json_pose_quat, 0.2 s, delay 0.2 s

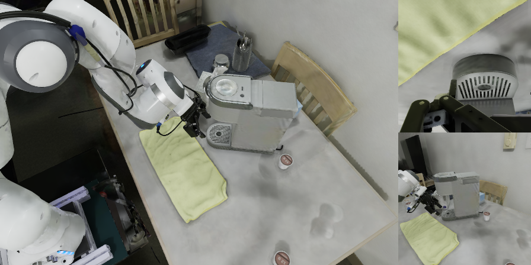R 587 100 52, 43 -42 -80, 70 72 -1, 89. Camera 291 -336 888, 27 44 -86, 86 -51 0
{"arm": {"position": [0.587, 0.100, 0.052], "rotation": [0.291, 0.357, 0.879, -0.122], "gripper": 0.089}}

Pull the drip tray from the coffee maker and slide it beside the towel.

{"arm": {"position": [0.588, 0.093, 0.020], "rotation": [0.290, 0.357, 0.880, -0.121]}}
